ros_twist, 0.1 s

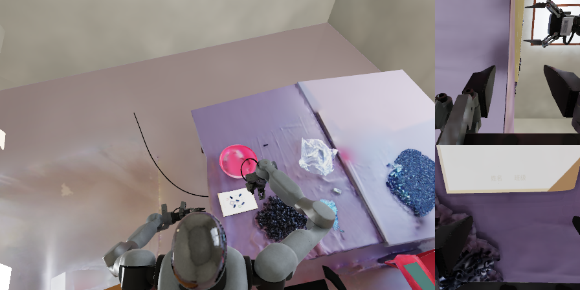R 502 -278 40, 1 0 -100, 97 25 1, 98. L 402 41 3, 25 -97 0, 0 0 100, 51. Camera -121 -44 1450, 57 0 -82, 1 -100 0

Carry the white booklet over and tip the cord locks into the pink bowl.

right_twist: {linear: {x: -0.011, y: 0.009, z: -0.087}, angular: {x: 0.00, y: 0.00, z: 0.00}}
right_gripper: {position: 0.098}
left_twist: {linear: {x: 0.000, y: 0.000, z: 0.000}, angular: {x: 0.00, y: 0.00, z: 0.00}}
left_gripper: {position: 0.051}
